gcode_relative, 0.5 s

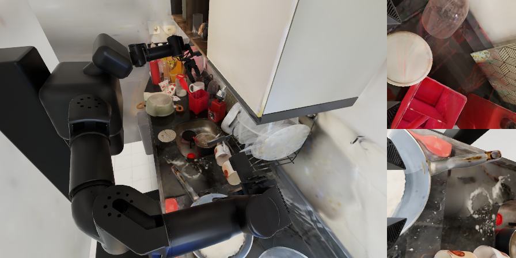R 369 -396 204, -19 48 -85, 98 17 -13, 63. L 547 540 182, 33 -28 -90, -63 -78 1, 95. Camera 181 -679 837, 20 72 -67, 96 -27 0

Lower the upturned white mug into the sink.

T1 G91 G1 X0.0 Y0.0 Z0.0 A0.0 B0.0 C0.0 S63.6
T2 G91 G1 X3.0 Y0.8 Z-10.8 A0.5 B0.3 C-0.7 S95.4
